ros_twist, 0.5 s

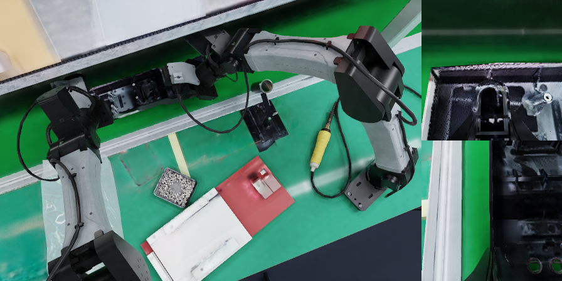R 486 -59 48, 24 62 -75, 92 -39 -3, 3. L 613 133 55, 61 -32 -72, -38 -92 8, 24. Camera 206 82 760, 19 -16 -97, -65 -76 0

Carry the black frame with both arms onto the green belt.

right_twist: {linear: {x: 0.006, y: 0.000, z: -0.008}, angular: {x: 0.00, y: 0.00, z: 0.00}}
right_gripper: {position: 0.000}
left_twist: {linear: {x: 0.006, y: -0.003, z: -0.009}, angular: {x: 0.00, y: 0.00, z: 0.00}}
left_gripper: {position: 0.000}
